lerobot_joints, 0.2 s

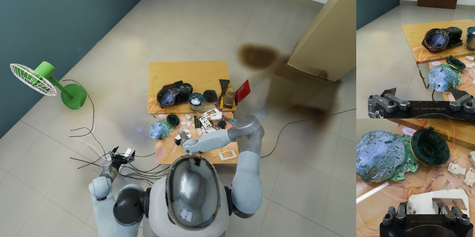R joints 14 70 -97 99 112 3 50, 426 22 28, 47 23 -85, 45 -89 1, 49. L joints 108 -79 -72 -135 -16 34 41, 301 335 244, 78 -20 -59, -25 -97 0, 104. Camera 4 32 1358, 40 -1 -92, -2 -100 0
{"right_j1.pos": 13.5, "right_j2.pos": 69.8, "right_j3.pos": -96.7, "right_j4.pos": 99.0, "right_j5.pos": 111.5, "right_j6.pos": 3.3, "right_j7.pos": 49.5, "right_grip.pos": 47, "left_j1.pos": 107.9, "left_j2.pos": -78.6, "left_j3.pos": -71.9, "left_j4.pos": -134.9, "left_j5.pos": -15.9, "left_j6.pos": 33.6, "left_j7.pos": 40.6, "left_grip.pos": 100}

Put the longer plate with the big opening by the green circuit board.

{"right_j1.pos": 12.9, "right_j2.pos": 70.1, "right_j3.pos": -96.7, "right_j4.pos": 97.9, "right_j5.pos": 111.2, "right_j6.pos": 3.4, "right_j7.pos": 49.4, "right_grip.pos": 34, "left_j1.pos": 107.9, "left_j2.pos": -78.6, "left_j3.pos": -71.9, "left_j4.pos": -134.9, "left_j5.pos": -15.9, "left_j6.pos": 33.6, "left_j7.pos": 40.6, "left_grip.pos": 100}
